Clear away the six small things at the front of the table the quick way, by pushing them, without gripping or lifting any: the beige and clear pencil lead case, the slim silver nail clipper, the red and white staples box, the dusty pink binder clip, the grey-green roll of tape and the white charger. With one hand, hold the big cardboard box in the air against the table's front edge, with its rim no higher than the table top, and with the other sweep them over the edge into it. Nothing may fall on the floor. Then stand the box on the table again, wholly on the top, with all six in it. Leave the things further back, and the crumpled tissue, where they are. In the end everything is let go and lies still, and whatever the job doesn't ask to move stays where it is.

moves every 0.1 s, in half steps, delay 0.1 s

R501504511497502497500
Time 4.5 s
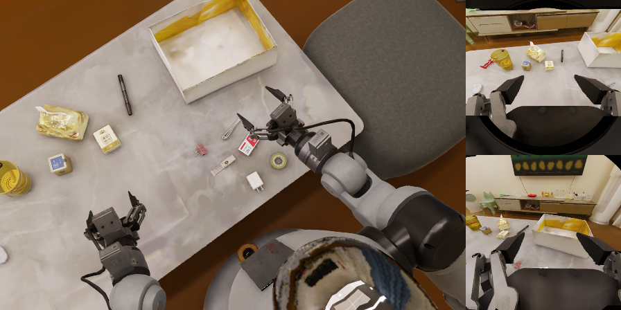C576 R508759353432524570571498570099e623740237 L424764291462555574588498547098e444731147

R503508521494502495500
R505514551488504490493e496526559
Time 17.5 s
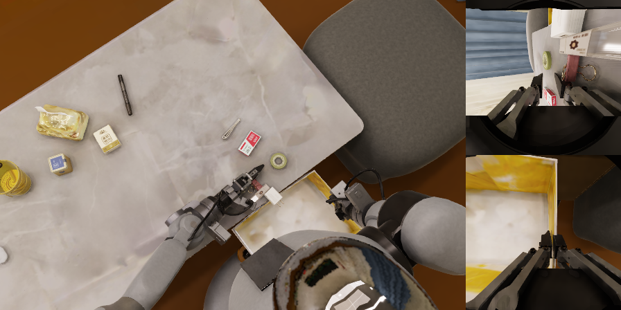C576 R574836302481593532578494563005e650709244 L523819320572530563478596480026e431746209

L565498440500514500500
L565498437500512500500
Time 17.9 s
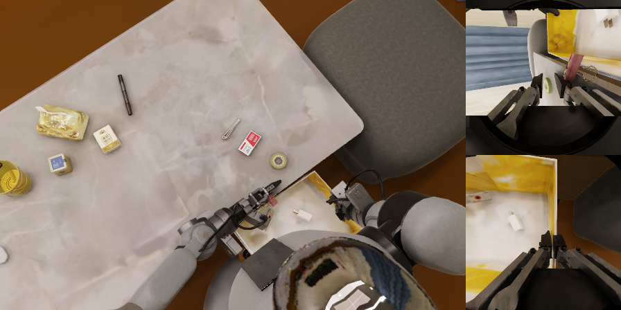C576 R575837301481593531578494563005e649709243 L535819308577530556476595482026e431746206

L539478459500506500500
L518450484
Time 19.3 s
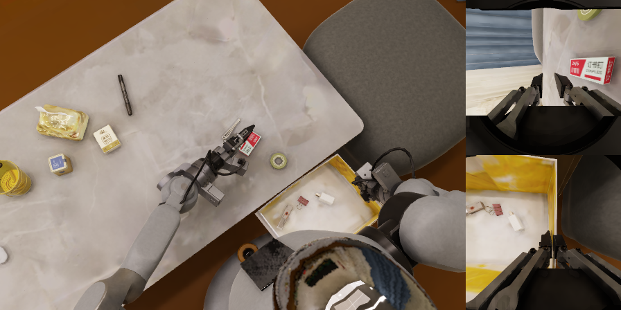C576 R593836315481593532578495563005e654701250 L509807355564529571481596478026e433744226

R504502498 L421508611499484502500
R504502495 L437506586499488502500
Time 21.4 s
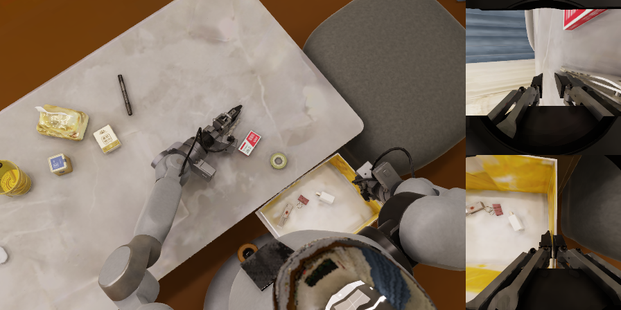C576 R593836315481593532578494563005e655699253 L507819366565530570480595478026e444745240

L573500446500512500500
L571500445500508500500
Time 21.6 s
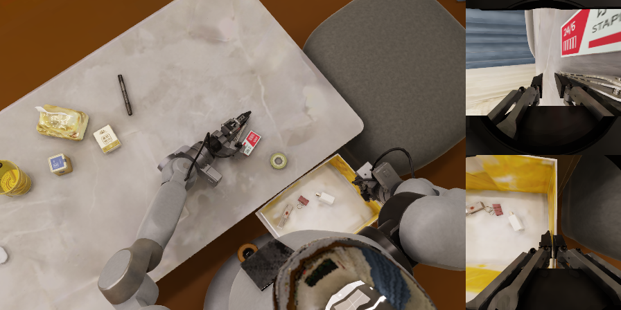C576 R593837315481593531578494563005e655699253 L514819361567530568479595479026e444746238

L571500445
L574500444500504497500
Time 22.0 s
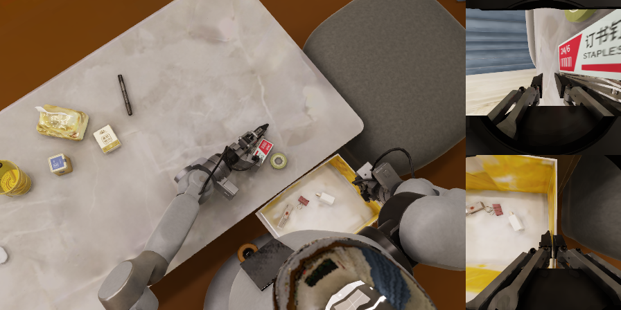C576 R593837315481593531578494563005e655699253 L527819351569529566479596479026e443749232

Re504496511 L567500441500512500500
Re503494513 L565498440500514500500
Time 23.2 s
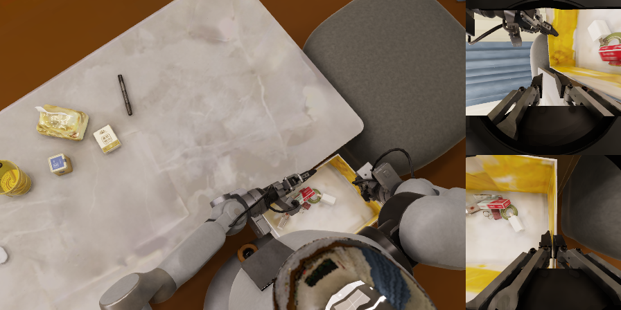C576 R593837315482593531578494563005e655699255 L559817318583530546474596486026e442751225

L505430481
L471432484
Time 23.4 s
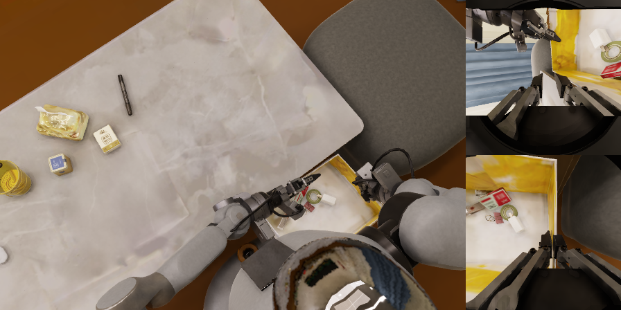C576 R593837315482593531578494563005e655699255 L559812315584530546474595485026e439749223

L448446481
L414474463
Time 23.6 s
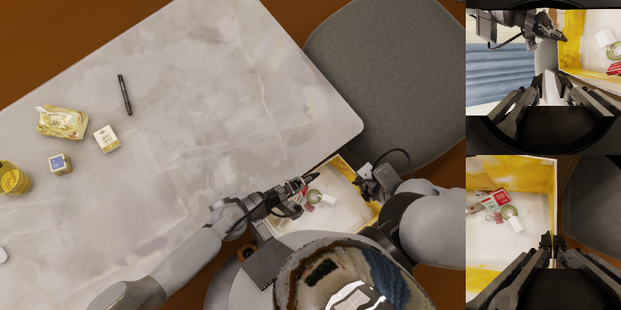C576 R593837315482593531578494563005e655699255 L554807313584530546474596485026e434746219

L395478455
L380484451
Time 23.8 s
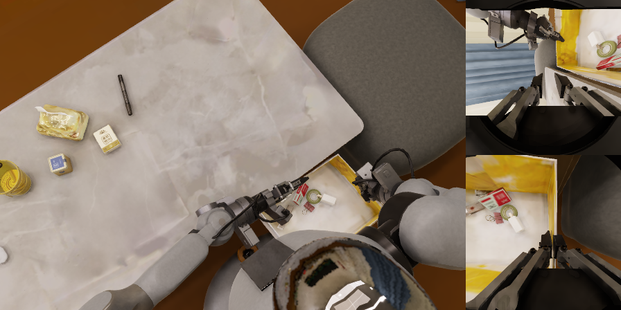C576 R593837315482593531578494563005e655699255 L543805309584529546474596485026e427742214

L383482450
L383484450
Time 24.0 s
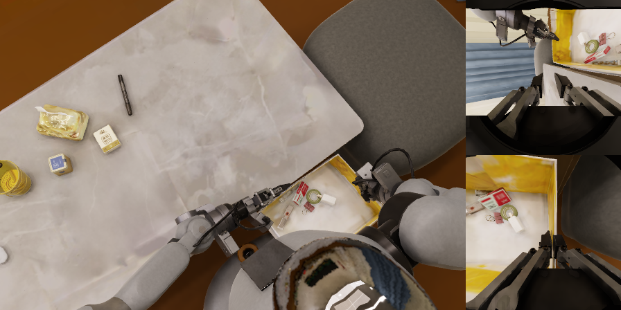C576 R593837315482593531578494563005e655699255 L531804304584529546475596485026e421736207

L383484450
L387486451
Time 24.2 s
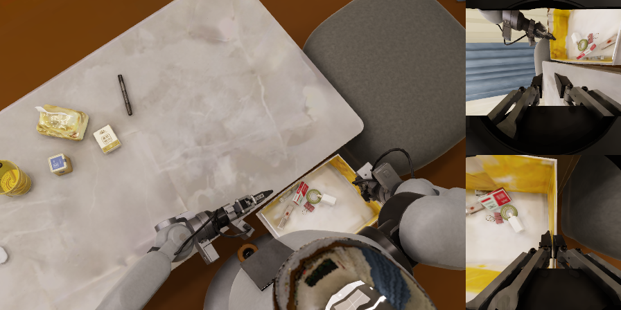C576 R593837315482593531578494563005e655699255 L518802299584529546475596486026e416730201

L393488451
L421492464
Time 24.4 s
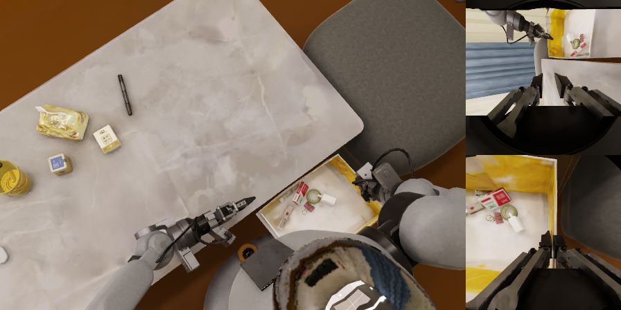C576 R593837315482593531578494563005e655699255 L507800294584529546475596486026e413725195

L443498474
L476498488
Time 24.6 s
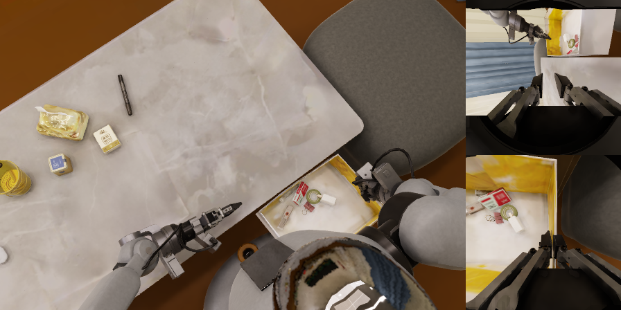C576 R593837315481593531578494563005e655699255 L502799292584529546475596486026e411721192

L489504494
L500502497
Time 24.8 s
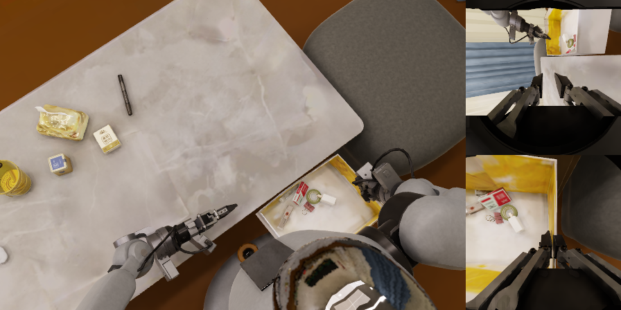C576 R593837315481593531578494563005e655699255 L500800291584529546475596486026e411721192

L501502496
L501502496
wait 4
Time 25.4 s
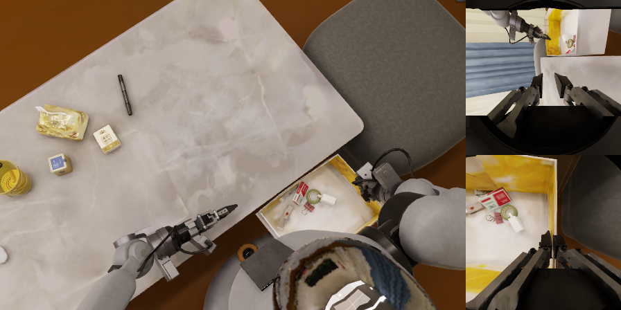C576 R593837315481593531578494563005e655699255 L500800291584529546474596486026e411721192

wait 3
R513484497
R525470495
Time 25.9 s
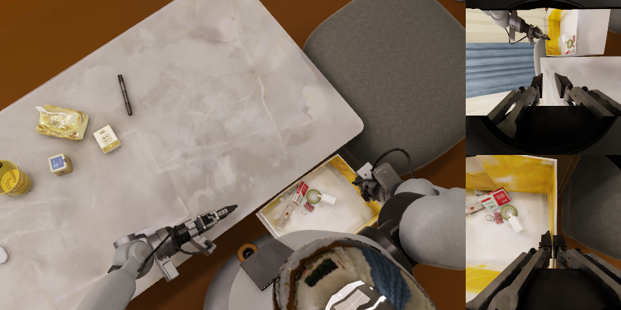C576 R593836315481593531578495563005e656697255 L500800291584529546474596486026e411721192

R540446492
R548426493
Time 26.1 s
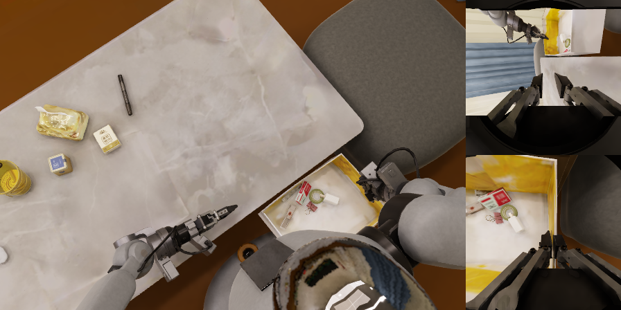C576 R597831314481593531578495563005e657691254 L500800291584529546474596486026e411721192

R537410496
R525402498
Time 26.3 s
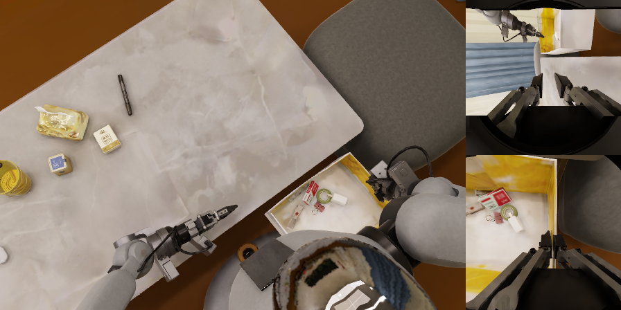C576 R601822313481593531578495563005e658682252 L500800291584529546474596486026e411721192

R511396499
R508394496e489394478
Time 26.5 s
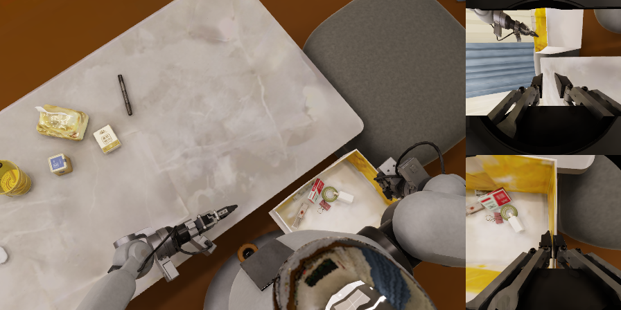C576 R603812313481593531578495563005e658672250 L500800291584529546474596486026e411721192

R500396503e485402480
R495402506
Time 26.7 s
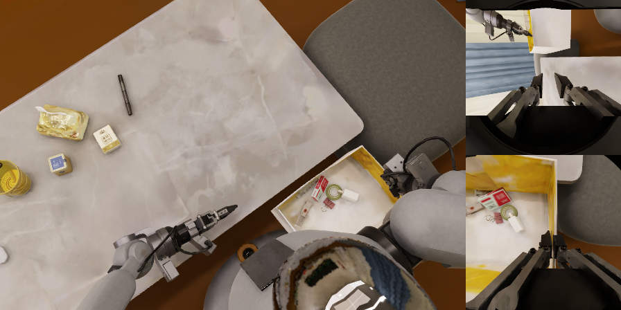C576 R603802313481593531578495563005e656662247 L500800291584529546474596486026e411721192

R480430530
R467456550
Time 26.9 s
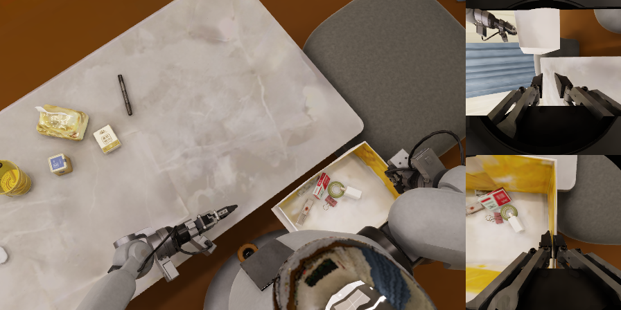C576 R602795315482593531578495562005e655658246 L500800291584529546474596486026e411721192

R449480572e518524572
R439492587e522536609
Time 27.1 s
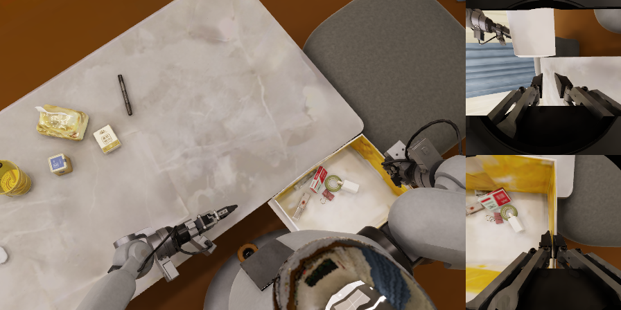C576 R597792321482593531579495562005e657660252 L500800291584529546474596486026e411721192

R436500590
R441502591
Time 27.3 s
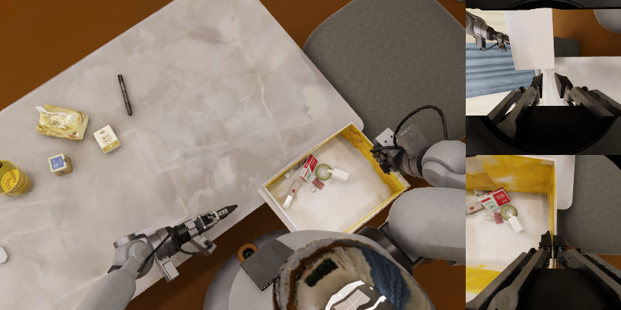C576 R590792329481593530578495563005e658665262 L500800291584529546474596486026e411721192

R442500592e496528628
R441500594e485512641
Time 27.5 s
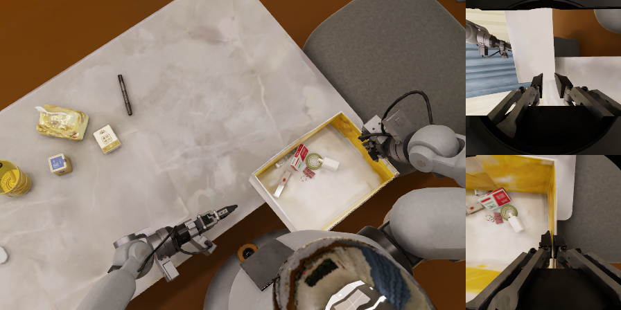C576 R583792338481593531578496562005e658668275 L500800291584529546474596486026e411721192

R444504591
R448504592
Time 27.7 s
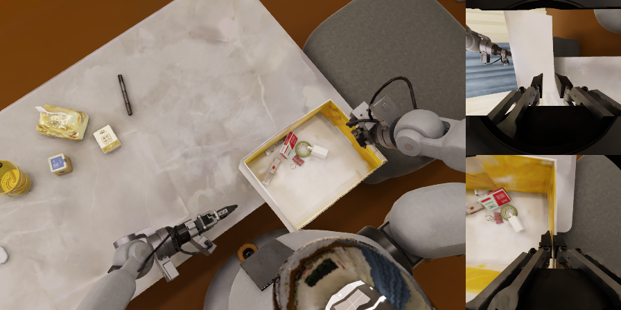C576 R577793345481593530578496563005e656670287 L500800291584529546474596486026e411721192

R444500596
R444500596e455508608
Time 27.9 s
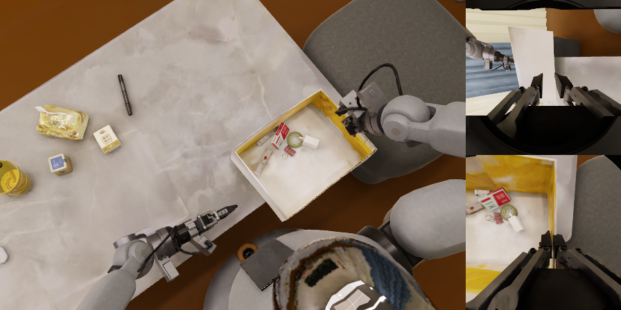C576 R570793354481593530578496563005e653673298 L500800291584529546474596486026e411721192

R444500596e449506603
R445502595
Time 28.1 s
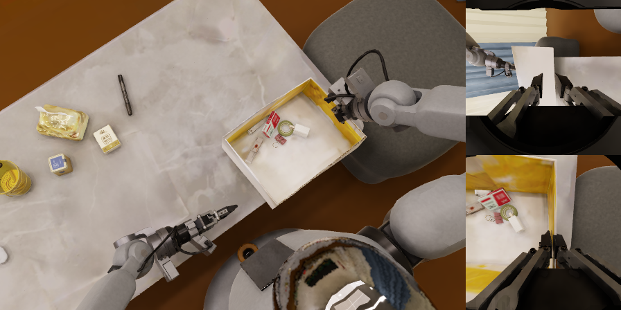C576 R564793362480593530577496563005e648674308 L500800291584529546474596486026e411721192

R457508584
R467510571
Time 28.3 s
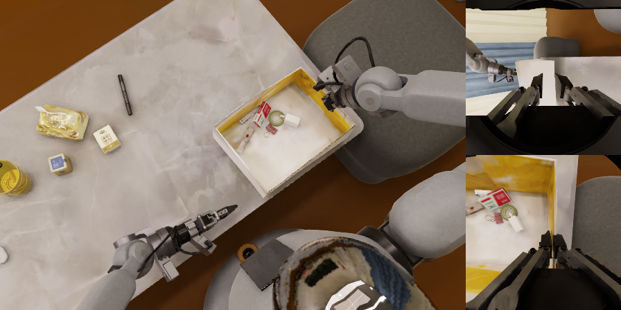C576 R558794370481593530577496563005e644675316 L500800291584529546474596486026e411721192

R485524547
R496534527
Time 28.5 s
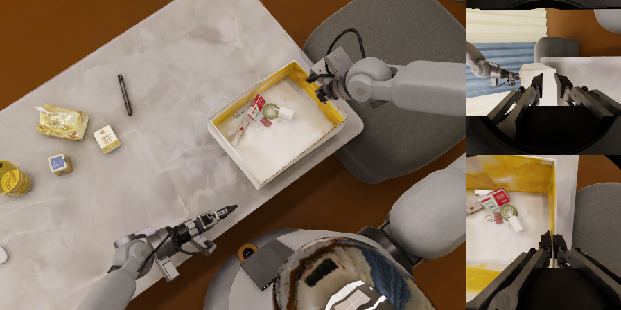C576 R555796375480593531577495563005e640676321 L500800291584529546474596486026e411721192

R506534508
R510524503
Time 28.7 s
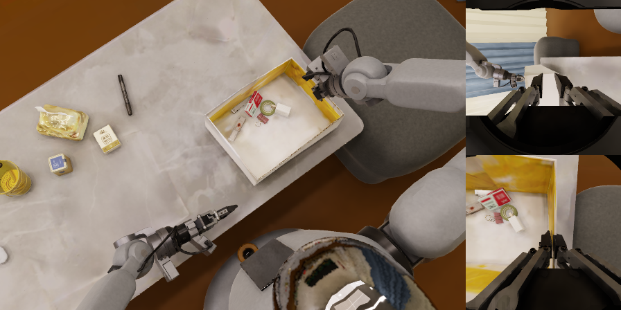C576 R555799375481593531578495563005e639677323 L500800291584529546474596486026e411721192

R508516506
R506516505
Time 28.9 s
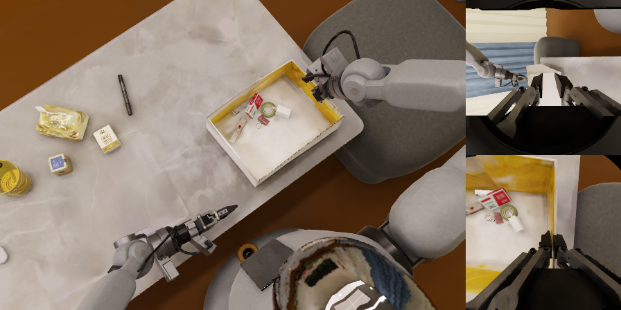C576 R555801375481593531578495563005e638677324 L500800291584529546474596486026e411721192

R507510504
R506504505
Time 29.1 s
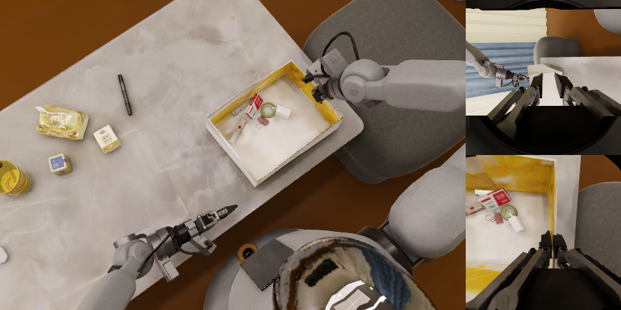C576 R555801375481593531578495563005e637677324 L500800291584529546474596486026e411721192

R507504504
R507504504
R507504504
R507504504
R507504504
R507502504
R507502504
R507504504
R507504504
R507502504
R507502504
R507504504501500498530
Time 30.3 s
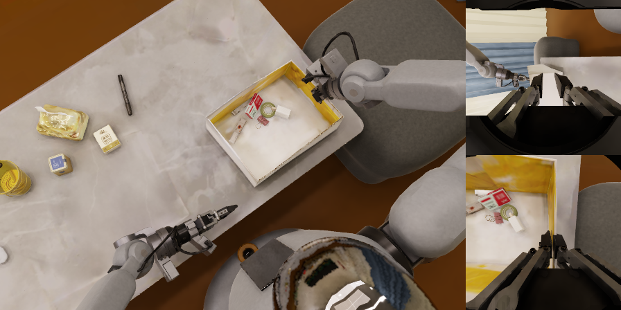C576 R555801375481593531578495563005e637677324 L500800291584529546474596486026e411721192

R507504504501500498530
R509504502500500497524
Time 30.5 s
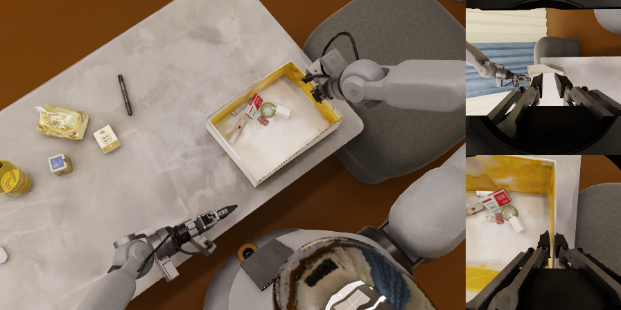C576 R555801376480593532577495563027e637677324 L500800291584529546474596486026e411721192

R507504501500500497508
R507502501
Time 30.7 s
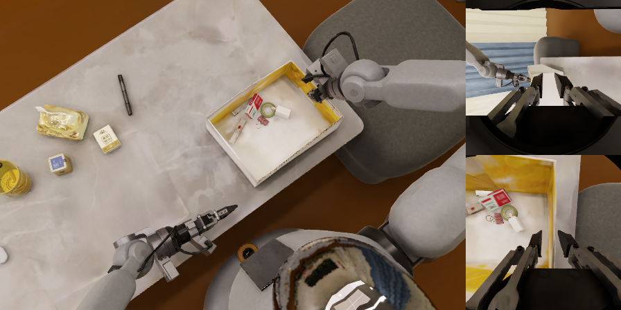C576 R555802376481593531577495563034e637677324 L500800291584529546474596486026e411721192

R507502504
R507502504
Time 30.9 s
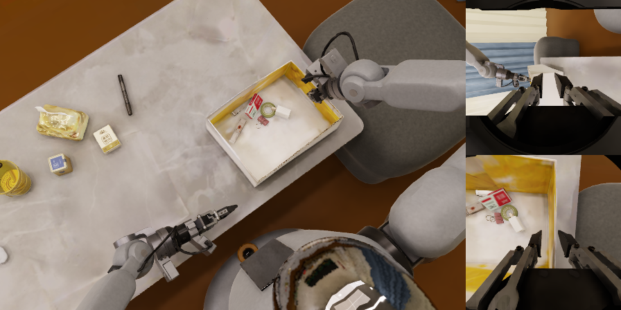C576 R555802376481593531577495563034e637677324 L500800291584529546474596486026e411721192

R509502502
R511484496501500498540
R515468491501500498540
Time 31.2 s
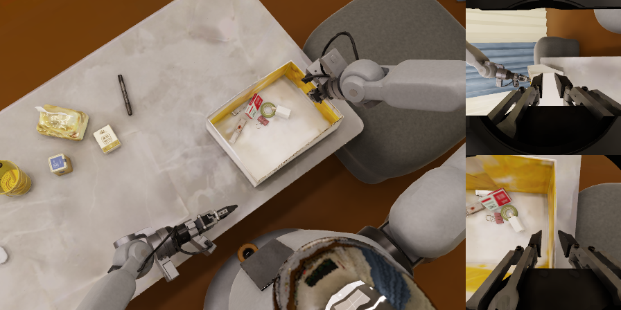C576 R556801375481593531577495563044e638677323 L500800291584529546474596486026e411721192

R518434484501500498540
R522410477501500498536
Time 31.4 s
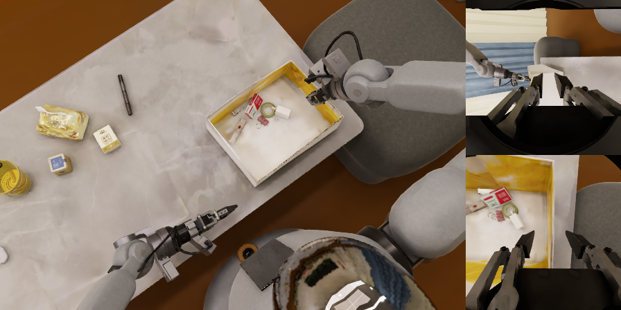C576 R558796373482593531577494563075e642676319 L500800291584529546474596486026e411721192

R540410473502500501524
R557422475502500501513
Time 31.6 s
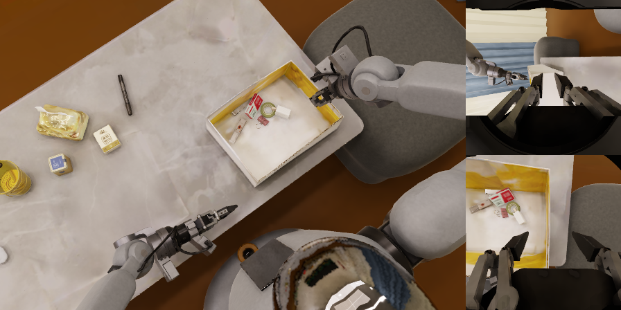C576 R561786370481593531577494564096e647674310 L500800291584529546474596486026e411721192

R560448484
R542462493e519464451
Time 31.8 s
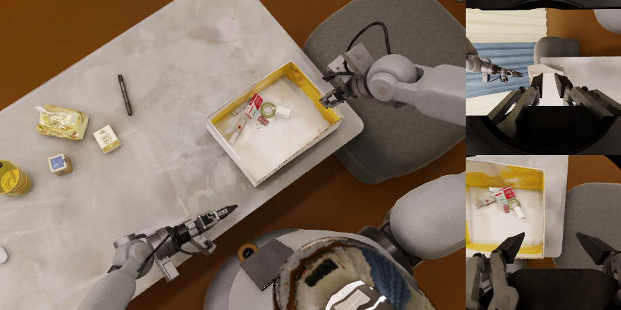C576 R567781368481593531577494563099e651672302 L500800291584529546474596486026e411721192

R525484495
R513494500
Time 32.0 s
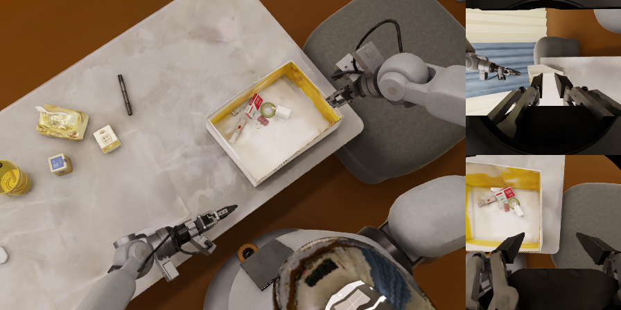C576 R570778368481593531577494563099e653670300 L500800291584529546474596486026e411721192

R506500499
R507502501
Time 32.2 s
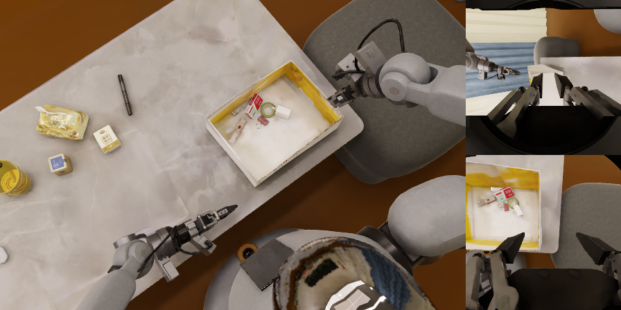C576 R570778368481593531577494563099e653669299 L500800291584529546474596486026e411721192

R507502501
R507502501
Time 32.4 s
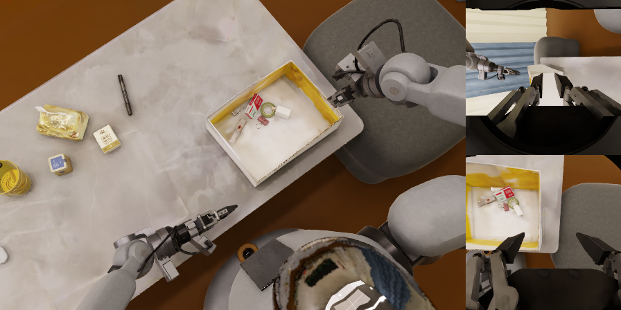C576 R570778368481593532577494563099e653669299 L500800291584529546474596486026e411721192

R507502501
R507502501
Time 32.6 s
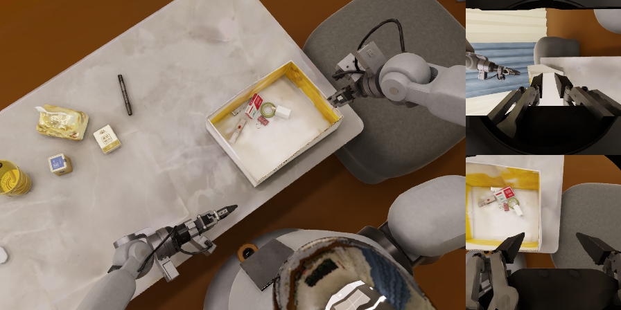C576 R570778368481593532577494563099e653669299 L500800291584529546474596486026e411721192

R504500501
hold
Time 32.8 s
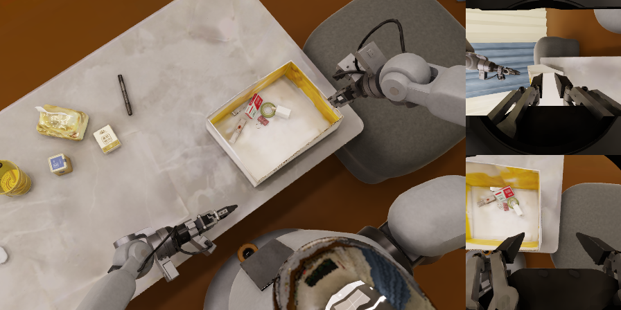C576 R570779368481593532577494563099e653669299 L500800291584529546474596486026e411721192

hold
hold
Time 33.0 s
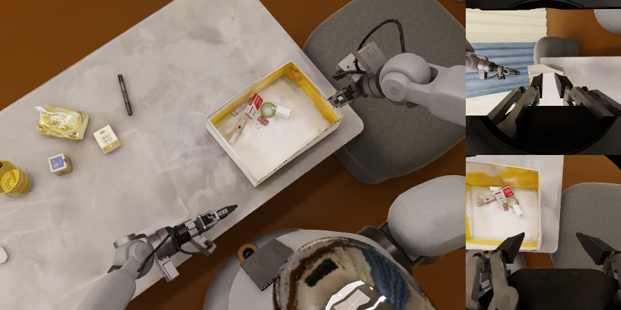C576 R570779368481593532577494563099e653669299 L500800291584529546474596486026e411721192

hold
hold
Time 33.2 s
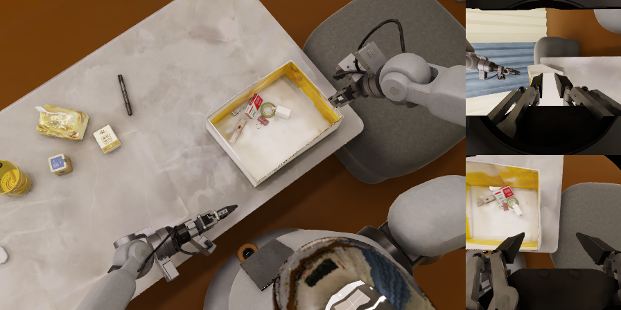C576 R570779368482593532577494563099e653669299 L500800291584529546474596486026e411721192

hold
hold
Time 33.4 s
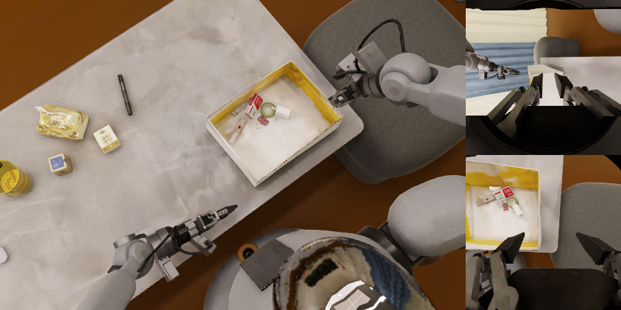C576 R570778368482593532577494563099e653669299 L500800291584529546474596486026e411721192

done
